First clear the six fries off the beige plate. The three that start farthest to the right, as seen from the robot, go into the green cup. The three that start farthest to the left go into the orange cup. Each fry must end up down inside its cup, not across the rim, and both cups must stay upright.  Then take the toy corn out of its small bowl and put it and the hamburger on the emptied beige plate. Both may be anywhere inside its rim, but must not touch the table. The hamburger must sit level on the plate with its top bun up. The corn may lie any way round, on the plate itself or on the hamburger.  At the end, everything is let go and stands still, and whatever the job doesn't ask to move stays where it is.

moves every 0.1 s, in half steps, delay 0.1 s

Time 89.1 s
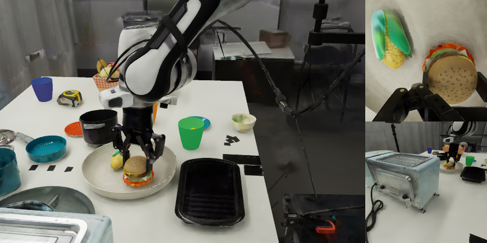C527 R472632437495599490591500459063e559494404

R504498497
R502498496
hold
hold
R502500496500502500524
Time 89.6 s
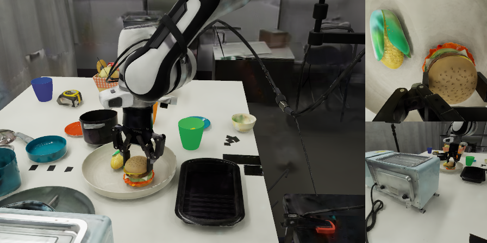C527 R472632436496599489591499459063e559494404

R501500498500502500524
R501500498500500500524
R501498498500500500518
R501498498500500500509
hold
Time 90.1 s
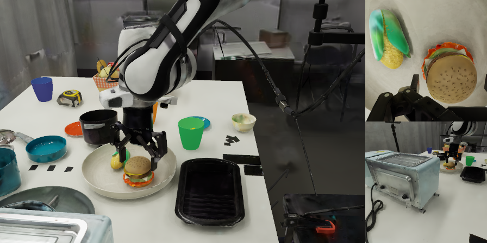C527 R472632436496599489591499459087e559494403

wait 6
R501484498
R503468499
R503432499
R504402500
R506390501
R509392500
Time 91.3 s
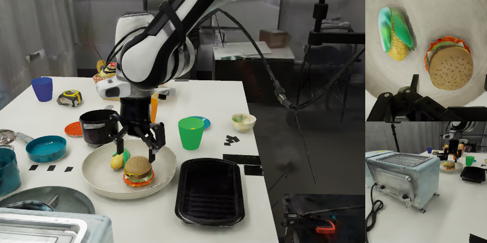C527 R471624436496599489591499458087e561490402

R512416499
R514438498
R514468498
R512488499
R509498500
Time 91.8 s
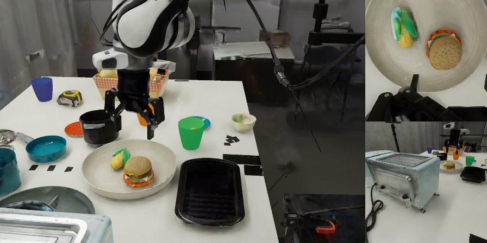C527 R471610436496599489591499458087e566483397

R509502500
R506502501
R505500503
R504500502
hold
